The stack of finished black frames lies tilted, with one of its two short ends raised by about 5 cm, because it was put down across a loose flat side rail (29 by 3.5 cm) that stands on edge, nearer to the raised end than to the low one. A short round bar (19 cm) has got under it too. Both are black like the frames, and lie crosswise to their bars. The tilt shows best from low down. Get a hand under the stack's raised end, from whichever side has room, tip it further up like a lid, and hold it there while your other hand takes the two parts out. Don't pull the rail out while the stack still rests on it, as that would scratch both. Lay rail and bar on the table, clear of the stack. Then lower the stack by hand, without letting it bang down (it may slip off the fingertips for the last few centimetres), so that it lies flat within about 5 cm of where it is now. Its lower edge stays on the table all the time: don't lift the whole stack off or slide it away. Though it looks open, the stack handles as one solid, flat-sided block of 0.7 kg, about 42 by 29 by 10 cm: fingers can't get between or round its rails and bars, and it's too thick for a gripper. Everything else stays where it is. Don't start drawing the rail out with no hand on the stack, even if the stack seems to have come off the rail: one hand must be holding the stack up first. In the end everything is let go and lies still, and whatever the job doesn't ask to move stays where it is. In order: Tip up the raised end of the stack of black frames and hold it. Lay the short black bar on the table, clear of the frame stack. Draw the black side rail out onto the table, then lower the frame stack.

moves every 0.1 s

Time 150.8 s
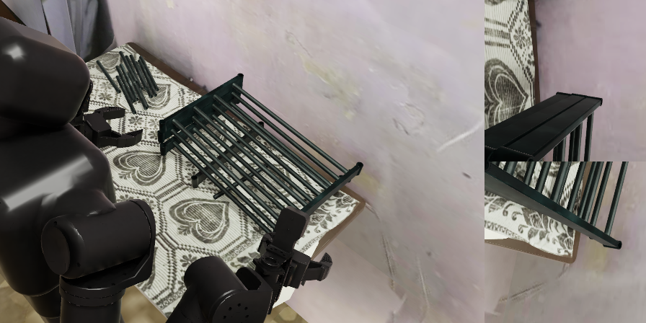C548 R532726393541559570587499451094e445713308 L430729493576530558561500421095e320703400

R497501501500500500460 L501501500500502500460
R493502502501500500460 L502503501500504500460
R485503505502499499460 L504506503500509499460e484497530
R478505506502499499467 L506508504500512499460e481497539
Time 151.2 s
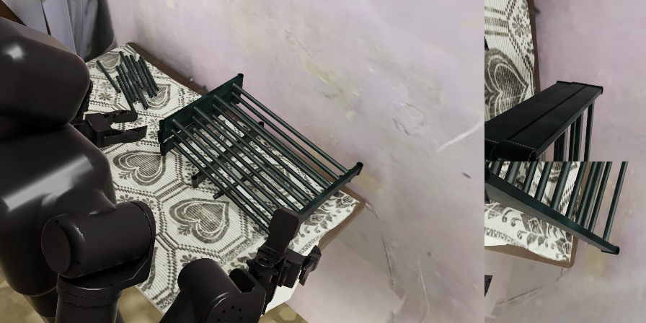C548 R530727394541557571587499451059e441713308 L431730492580529553555499417058e317703405

R471507508502498499483e472486484 L506512506501515500460
R468508509503498499491e471481480 L509513505501517499460
R466510508503497500500 L508513508501518500464
R465510509503498500500 L508513508501518500479
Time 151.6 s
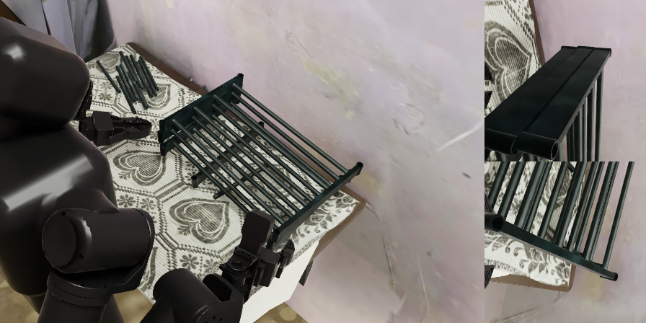C548 R517729398540552575588499453043e429705301 L435736493592528528530499405004e314703422

R466510509503498499500 L508512508501518499492
R465510511503498500500e486472475 L508513507500518499500
R468513512503498500500e497474474 L509513507500518499500
R469514515503497499500 L510513507501517499500
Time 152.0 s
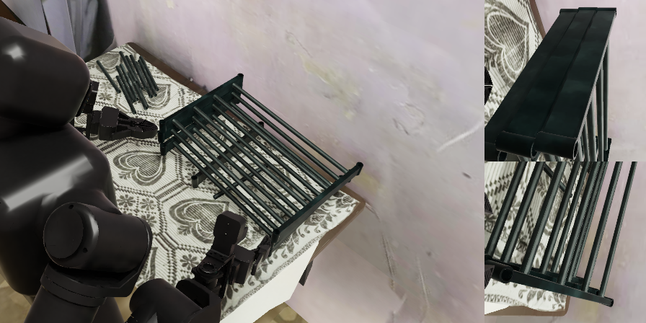C548 R505732403540547579589499455043e423697294 L439741495596527503503499400000e318705437

R472517518504498500500 L510514507501517499500
R474517521504498500500e510494490 L510513506500518499500
R476517521504498499500e517497490 L510512507500518499500
R474517522504497499500 L510512507500518498500
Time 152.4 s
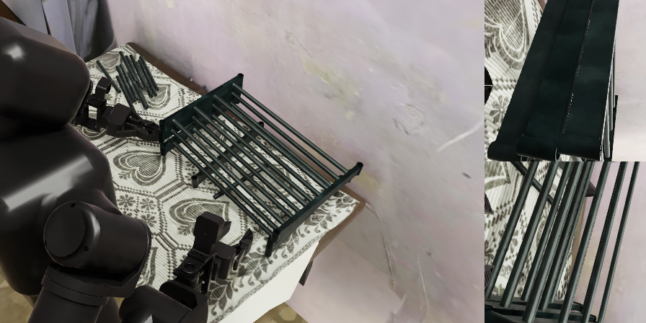C548 R495737411539541582590499457043e425695291 L442747496594525477476499403000e327708451

R475518522504498499500 L511513507500518498500
R476516523505499499500e511509504 L511513508500517499500
R485510514e515505499 L508507506501510499500
R486510513502498500500 L507504505501507499500
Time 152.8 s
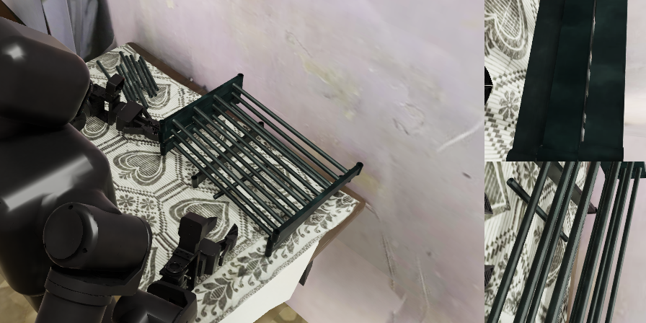C548 R488742419539536585591500458043e428697292 L445751498588524458457500410000e340710461

R487508514503499498500 L505506502500508500500
R485510514 L506505503500508500500
R491507508501499500500e510504501 L504503503500504500500
R494504507e513504499 L503502502500502499500
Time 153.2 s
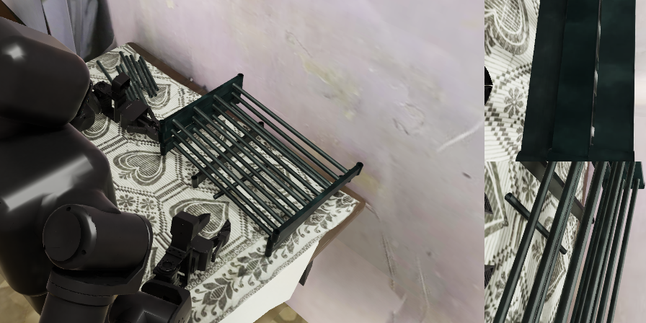C548 R484745423539533586591500459043e429700294 L446752499584524451450500414000e347710465

R493505507502499499500 L501502500500503499500
R491505508 L502502500
R494506505 L502501500
R495503505e507503501 L502501499500502500500
